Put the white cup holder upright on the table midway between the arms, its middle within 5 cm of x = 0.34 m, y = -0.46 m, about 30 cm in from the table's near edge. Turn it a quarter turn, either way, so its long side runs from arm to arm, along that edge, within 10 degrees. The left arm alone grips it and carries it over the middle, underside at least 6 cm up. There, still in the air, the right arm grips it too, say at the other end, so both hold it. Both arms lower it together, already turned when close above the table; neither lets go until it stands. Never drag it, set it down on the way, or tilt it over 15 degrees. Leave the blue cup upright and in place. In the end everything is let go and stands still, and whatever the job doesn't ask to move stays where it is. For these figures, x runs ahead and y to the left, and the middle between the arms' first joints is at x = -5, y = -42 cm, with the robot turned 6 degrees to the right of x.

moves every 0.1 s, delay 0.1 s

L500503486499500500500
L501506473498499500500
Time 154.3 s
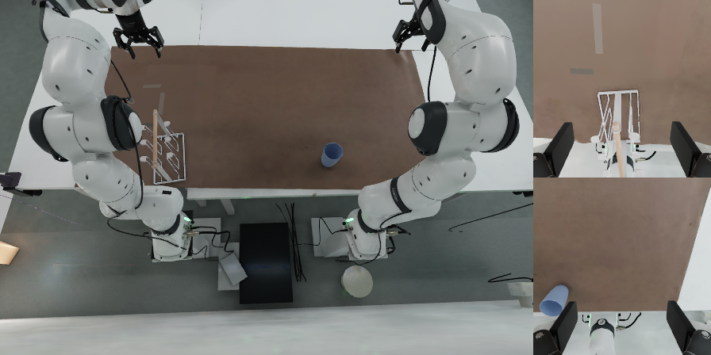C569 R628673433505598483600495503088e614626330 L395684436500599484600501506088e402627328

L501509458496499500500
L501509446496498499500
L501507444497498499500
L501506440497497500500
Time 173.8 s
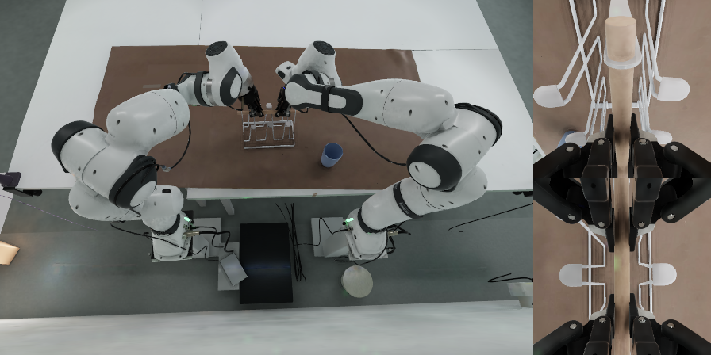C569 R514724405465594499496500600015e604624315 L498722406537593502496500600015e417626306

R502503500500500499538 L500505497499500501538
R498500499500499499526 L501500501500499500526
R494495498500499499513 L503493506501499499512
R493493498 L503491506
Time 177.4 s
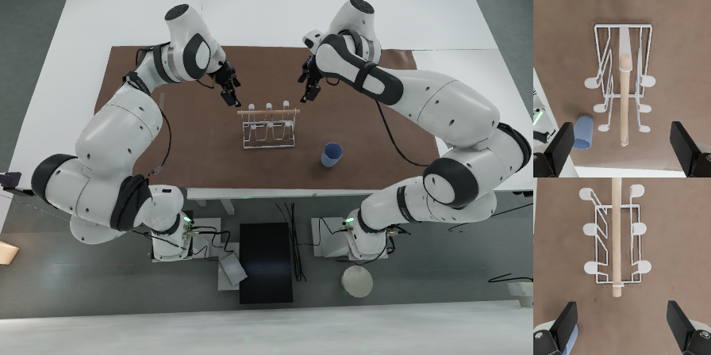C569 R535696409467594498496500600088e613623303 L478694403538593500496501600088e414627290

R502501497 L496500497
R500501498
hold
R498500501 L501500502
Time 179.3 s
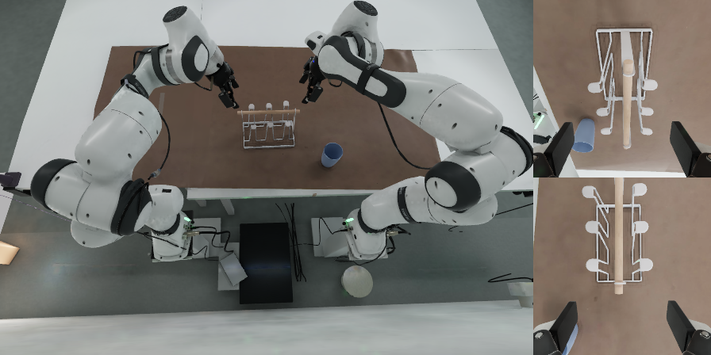C569 R536696408466594499495500600088e613624302 L477694403537593501496501600088e414627289

hold
hold
hold
hold
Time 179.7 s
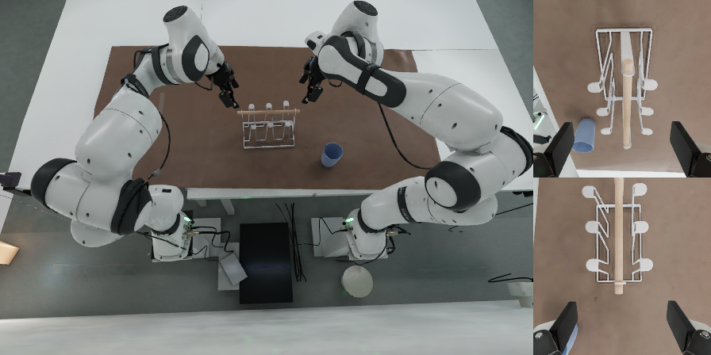C569 R536696408466594499495500600088e613624302 L477695403537593501497501600088e414627289

hold
hold
hold
hold
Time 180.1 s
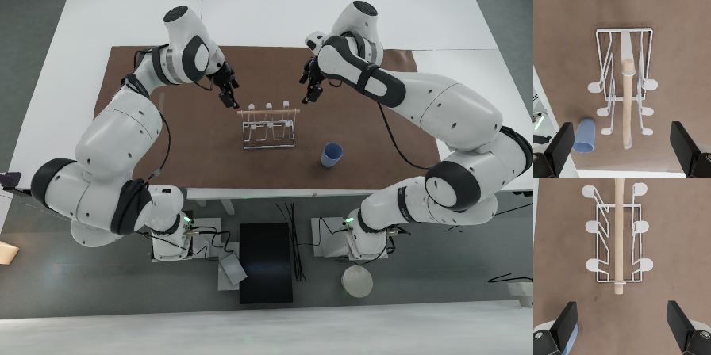C569 R536696408466594498495500600088e613624302 L477695403537593501497501600088e414627289

hold
hold
hold
hold
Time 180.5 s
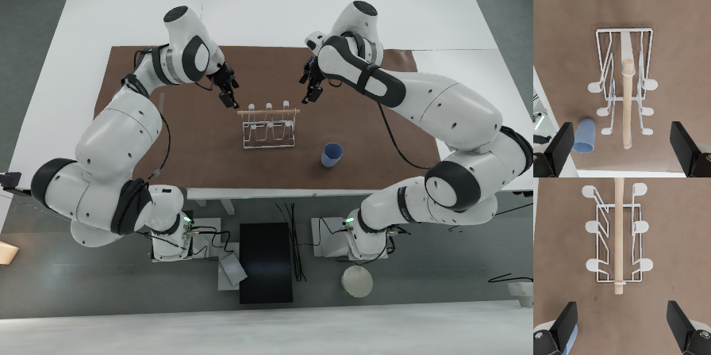C569 R536696408466594499495500600088e613624302 L477695403537593501497501600088e414627289

done
